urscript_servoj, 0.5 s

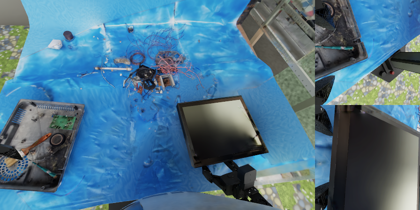R joints 63 -19 -3 -118 -12 6 2, 143 -283 8, 66 10 -74, 16 -99 1, 92. L joints 51 79 19 -72 4 -59 -69, 158 480 137, -26 -45 -85, -87 49 0, 92. Camera 148 42 679, 40 -12 -91, -9 -99 9
servoj([1.1076, -0.3279, -0.0588, -2.0580, -0.2064, 0.1051, 0.0348]) # right
rq_move(0) # right
servoj([0.8819, 1.3784, 0.3333, -1.2646, 0.0628, -1.0312, -1.1975]) # left
rq_move(0) # left

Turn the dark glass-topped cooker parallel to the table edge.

servoj([1.0529, -0.3243, 0.0326, -2.1097, -0.2234, 0.1666, -0.0824]) # right
